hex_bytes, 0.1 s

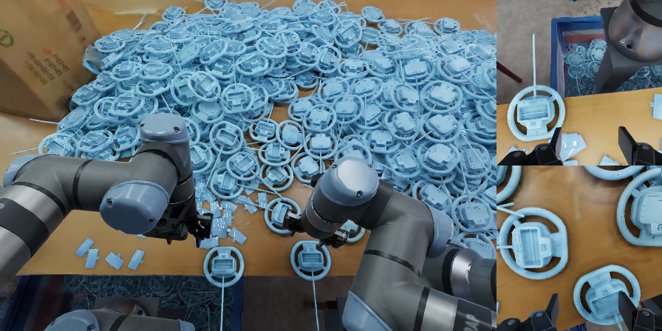R 146 676 135, -3 100 -8, 92 -1 -39, 69. L -152 642 120, -5 91 -41, -99 0 11, 66. Camera 750, 0 89 45, 100 0 0

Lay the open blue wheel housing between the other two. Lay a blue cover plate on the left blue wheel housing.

80D7EC80081F7CD8E53887F58497F17F07FC81F3EC
